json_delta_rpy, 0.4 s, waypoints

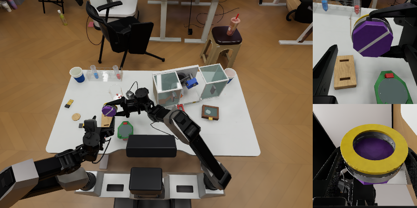R 304 194 171, -11 99 -9, -22 -11 -97, 72. L 242 212 199, 98 -6 -19, -4 -99 11, 85. Camera -93 -26 896, 51 -1 -86, 0 -100 1

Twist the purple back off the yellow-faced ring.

{"right": {"position": {"x": 1.2, "y": -1.2, "z": -1.0}, "rotation": {"roll": 0.0, "pitch": 0.5, "yaw": -0.6}, "grip": 0.59}, "left": {"position": {"x": -1.0, "y": -3.7, "z": -13.9}, "rotation": {"roll": 3.1, "pitch": 2.0, "yaw": -1.9}, "grip": 0.92}}
